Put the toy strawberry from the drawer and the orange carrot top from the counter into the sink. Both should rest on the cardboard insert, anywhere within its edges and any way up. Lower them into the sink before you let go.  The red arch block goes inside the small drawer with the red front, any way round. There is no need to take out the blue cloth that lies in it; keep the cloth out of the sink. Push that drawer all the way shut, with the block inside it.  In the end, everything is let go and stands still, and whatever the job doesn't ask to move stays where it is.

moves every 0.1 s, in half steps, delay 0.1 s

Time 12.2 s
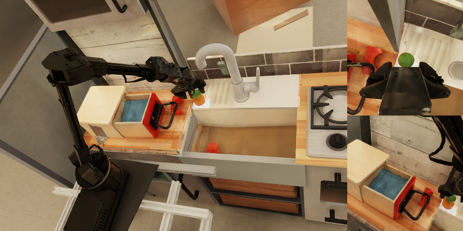C548 R455660397501592539400503495050

hold
hold
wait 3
R500516506
R501530511501496498500
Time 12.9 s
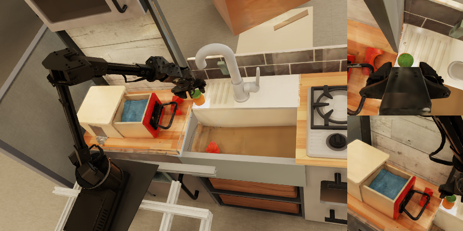C548 R456660398501592539400503496050

R499538512
R499538510
R499534510
R500532508
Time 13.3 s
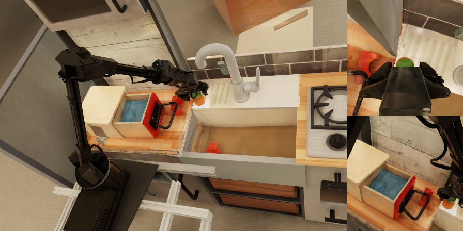C548 R456667400501592540400503496050

R499518504498498499472
R500506500498498499472
R500500500501498498483
R500500500501498498488
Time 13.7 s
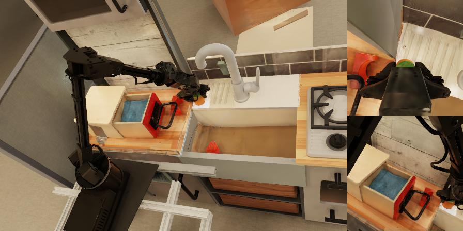C548 R456670401501592539400503496035

R498500499500498500488
R498500499500496500488
R495488488498498501490
R496478478497502503490
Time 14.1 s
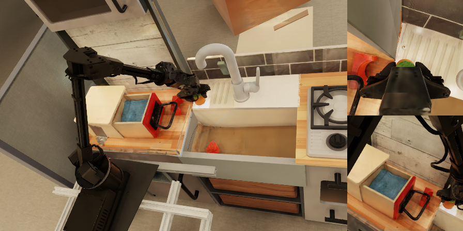C548 R456670401502592540400504496035

R496466478
R489458478
R485450479
R485444477
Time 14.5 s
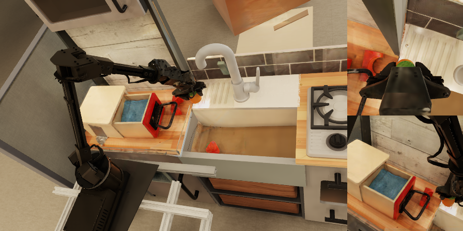C548 R454663399502592539400504495035

R489450478
R492460483
R495480486
R498492491
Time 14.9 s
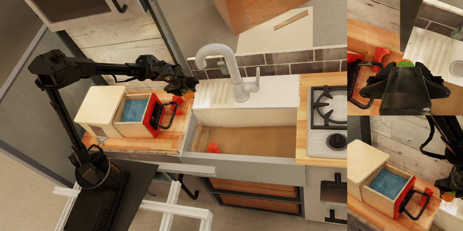C548 R452654397502592540400504495035

R500500492
R500500492
R500500492
R500500494
R501500496
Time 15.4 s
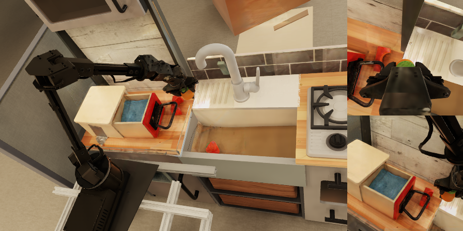C548 R451654396502592540400504495035

hold
hold
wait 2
R509514482496504501490
R517528461494506500490
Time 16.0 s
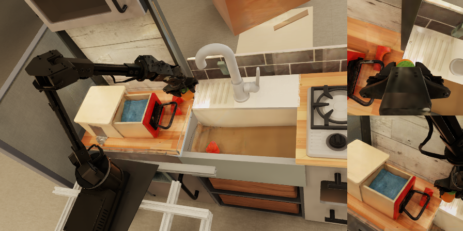C548 R451654395502592539400504495035

R530542452491512502490
R535552454491514502490
R540552459492514500490
R536558468491514502490
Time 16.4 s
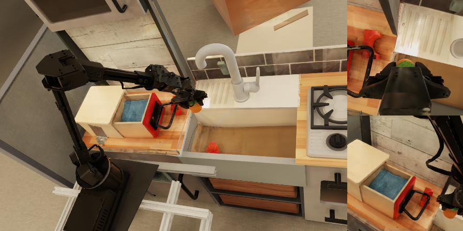C548 R456662386502594533400500504035

R537562477489514501490
R537568479489514501490
R526546486494510500490
R521548493494510500490
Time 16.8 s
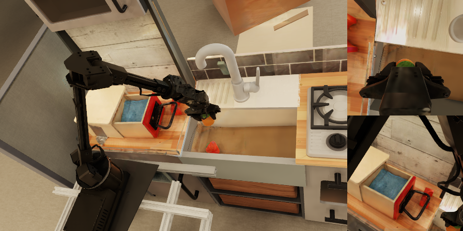C548 R462674381502596527401498513035

R521558498493512502490
R523562498493510502490
R516548496494506500490
R514538502
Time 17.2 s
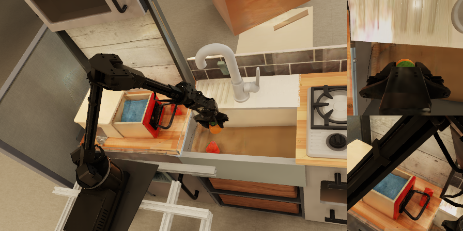C548 R465683379501598522402497520035

R511534505
R507534504
R508526502
R505522504
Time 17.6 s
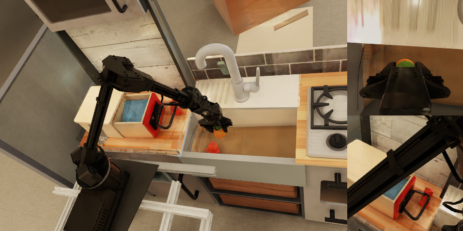C548 R466690379502598520402497520035

R505518504
R505518504
R505518504
R505518504
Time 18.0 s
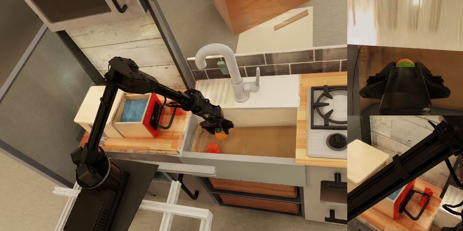C548 R467693379502598520402497520035

R503514503
R505508504501502498516
R506502502501502498516
R506502502502502499513
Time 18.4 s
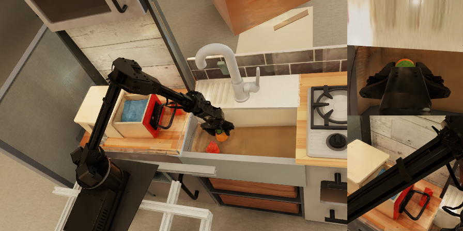C548 R467695379502598520402497520043

R503502503
R503502503
R504502501
hold
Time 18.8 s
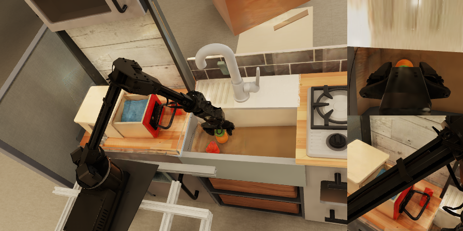C548 R467695380502598521402497521050

hold
hold
hold
hold
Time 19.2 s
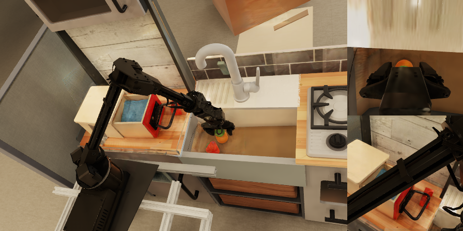C548 R467695380502598521402498521050

R498476499
R492454498498498501500
R491444504
R483448510499496502500
R470442511
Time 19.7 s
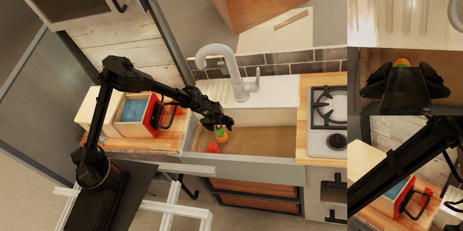C548 R468687380504598521403500522050

R461428508
R448410517
R440404521
R435404526491508502500
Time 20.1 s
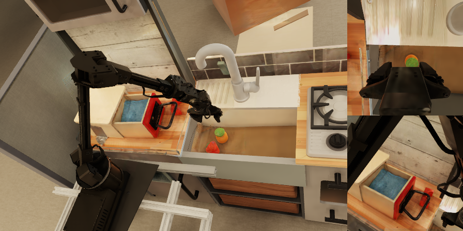C548 R461673381504598522403498523050

R434408530484522504500
R432412544484524504500
R434414551487524503500
R440434554487520503500
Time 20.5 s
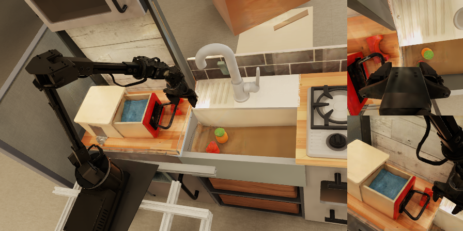C548 R448656388501599512409496541050

R448452554489516501500
R454466546489516501500
R461498545487516503500
R466524549486516505500
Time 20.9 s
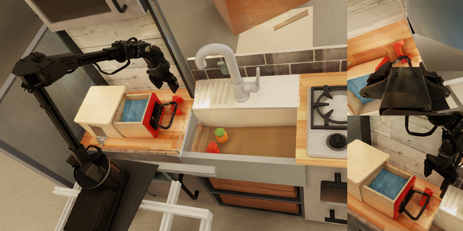C548 R439647398500600506417497555050

R478526529489508503500
R492532512491506502500
R501538504492510500500
R503540505492510500500
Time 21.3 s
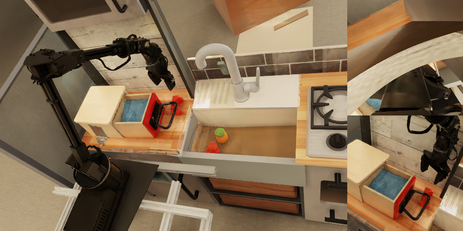C548 R436652404497600500422498562050

R501536502492508500500
R503524505496506499500
R504518501496506499500
R504516499496506499500
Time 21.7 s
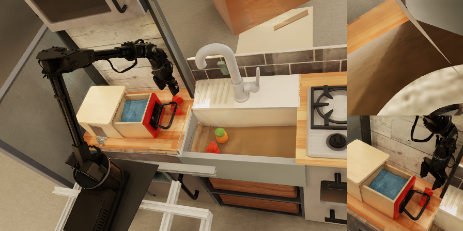C548 R436658404496600496426499567050

R507514498
R505514497498504499500
R505514495496506499500
R505512495496506499500
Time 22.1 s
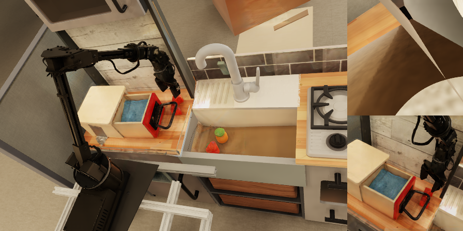C548 R436661404495600495428500569050

R505508497
R504502499
hold
hold
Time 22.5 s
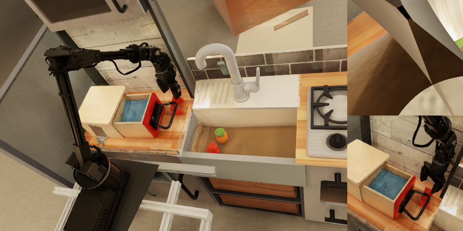C548 R437662404495600494429500570050

hold
hold
hold
hold
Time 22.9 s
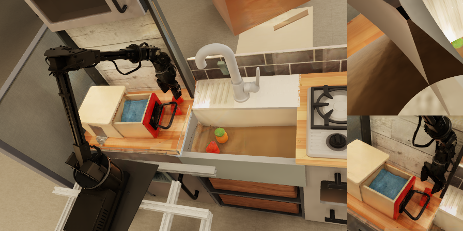C548 R437662404495600494429501570050

hold
R497514495
R494530490498500501500
R494536492
R494538492
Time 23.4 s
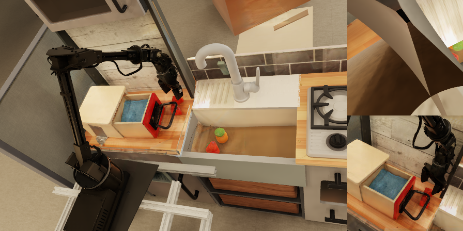C548 R437665404496600495429501571050

R495534495
R496530493
R495518495498500501460
R495508495499500502460
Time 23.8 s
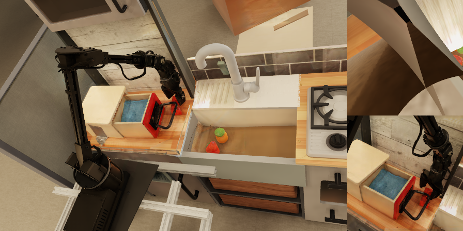C548 R437671404496600494429501571044

R497502497499500502463
R497502495499500502472
R497502495499500502472
R497502497499500502472
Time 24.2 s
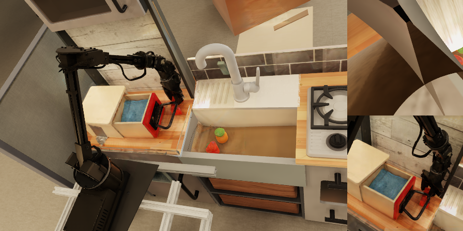C548 R437671404496600494429501571028

R490492514509494498490
R486484529520488495490
R486480538527486491490
R487482534527490491490
R480482530529488491490
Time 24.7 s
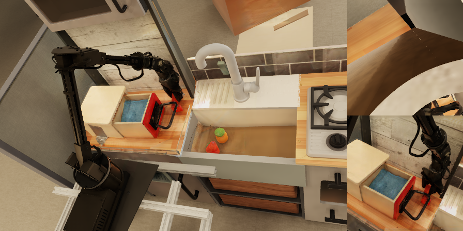C548 R437670407501600507426496568028

R478480527532486490490
R480470519525490490490
R479460515519492493490
R483450508509494498490
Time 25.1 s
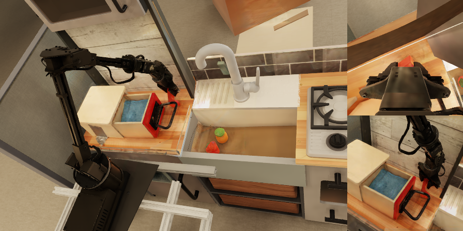C548 R435666411507597525422490561028

R485442500500496500490
R492436490498500499490
R500432485501502498490
R496442484
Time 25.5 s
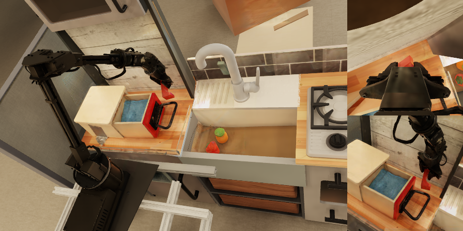C548 R433655411508596528421489561028

R493452488
R494474492
R496490499
R496498499
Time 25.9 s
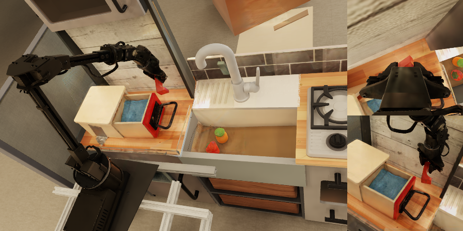C548 R432647410508595529421488560028

R496498499
R496498499
R496498499
hold
hold
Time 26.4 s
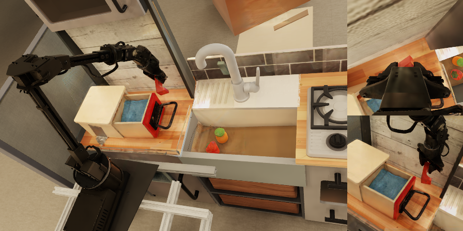C548 R432647409508596528421489560028

hold
hold
R500486485
R500474469501498502490
R482464458495504503490
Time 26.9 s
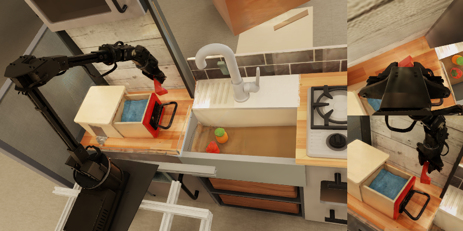C548 R432646408507596528421489560028

R468464450486512505490
R463468459487512503490
R450486470485512502490
R434498476482512505490
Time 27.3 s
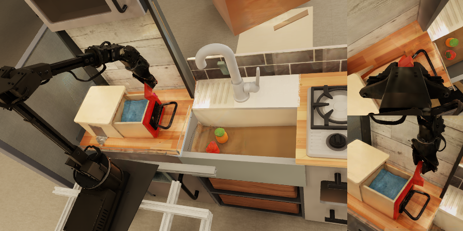C548 R427639398507598519428492568028

R427504478481510507490
R438524485484512504490
R442544491484512504490
R450550493484510506490
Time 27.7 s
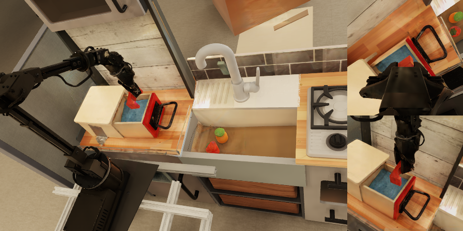C548 R414641394504600507436497577028

R464552494486510507490
R476552498488512507490
R484552498493508504490
R490552499
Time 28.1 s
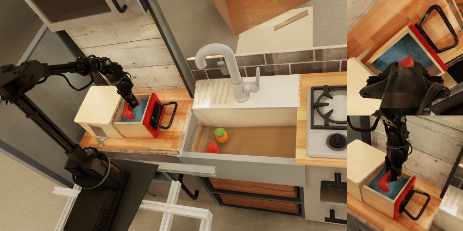C548 R409651393501600497442503581028

R494546500
R496544499
R494526500499502502515
R494512498497500503515
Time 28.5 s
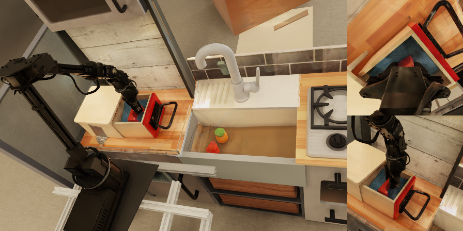C548 R408659393501600496442504581029

R494504500499500502513
R496504501
R495502503
R496504501
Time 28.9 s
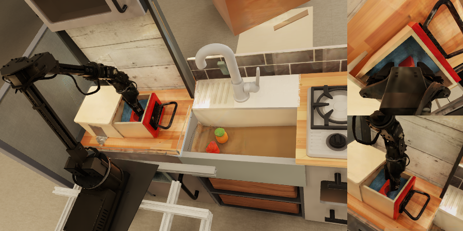C548 R408659393501600496442504581042

R496504501
R498476506
R498452508502500501500
R500446506
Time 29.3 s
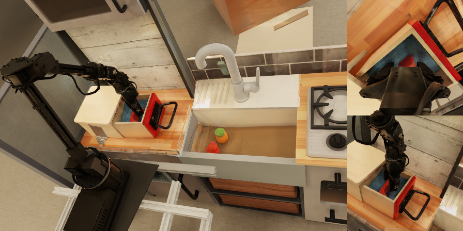C548 R407658392500600494442505581042

R502448507
R499472502
R501488504
R501496502
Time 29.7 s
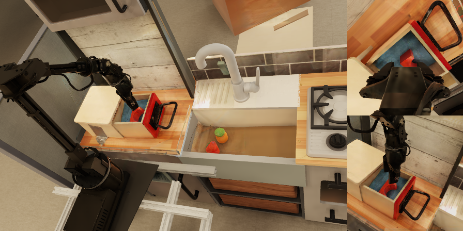C548 R407651393500600496442503581042

R501496502
hold
hold
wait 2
R507482498
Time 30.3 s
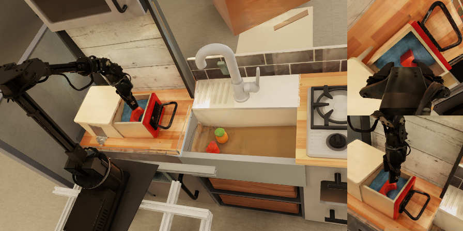C548 R407651393500600496442503581042

R514468495
R539468488
R561474481504500499500
R562480477502502499500
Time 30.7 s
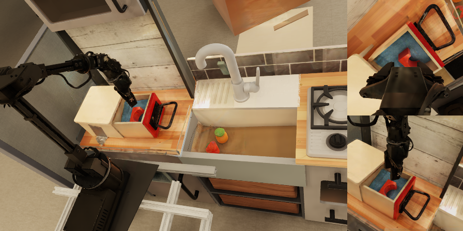C548 R410646392500600496441503581042

R562494477
R566508477502500499500
R576514473
R555512480
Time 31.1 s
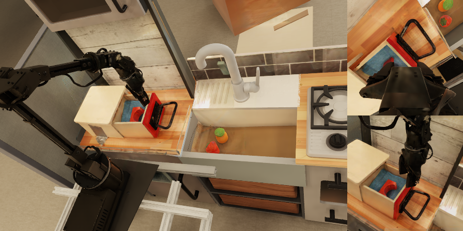C548 R422644388499600498442501581042

R555518480
R564522478502500499500
R574526470
R549518478502504501500
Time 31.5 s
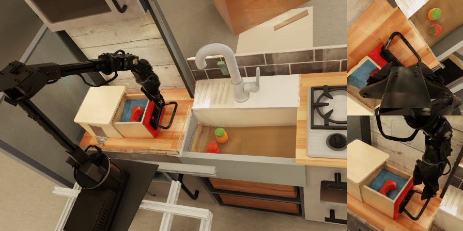C548 R433647384499600499442501581042

R546526482
R555536480
R565544474502502499500
R543528480
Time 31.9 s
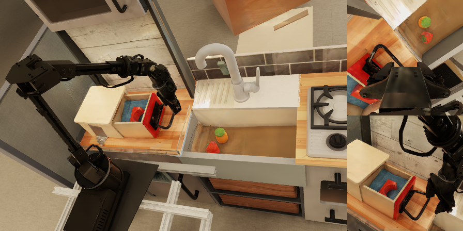C548 R443653380500600500442500581042

R528532487
R525544490
R514560487
R501566488499502504500
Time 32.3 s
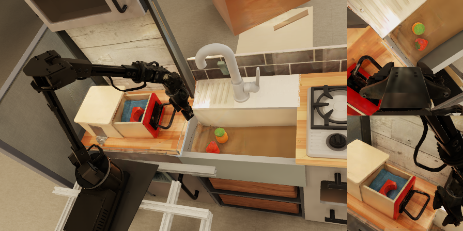C548 R449660378501600500442500581042

R480548499
R467528508
R457510513
R449500519502500499500
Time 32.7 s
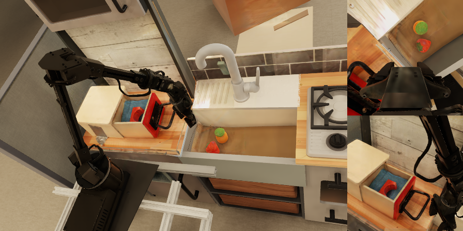C548 R447667378500600500443500582042

R439498519
R426498519
R446502514
R444502514
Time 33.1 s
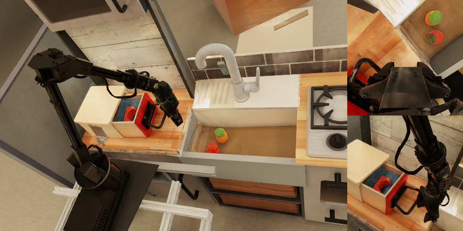C548 R436667382501600501443500582042

R438502516
R449504511
R454504510
R456502509
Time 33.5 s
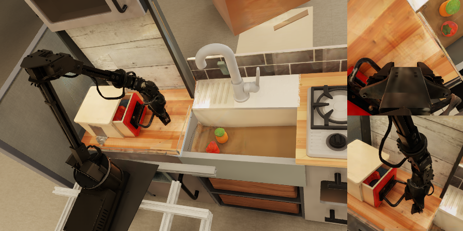C548 R427667385501600501443500582042

R452502510
R462502508
R472502505
R474502503
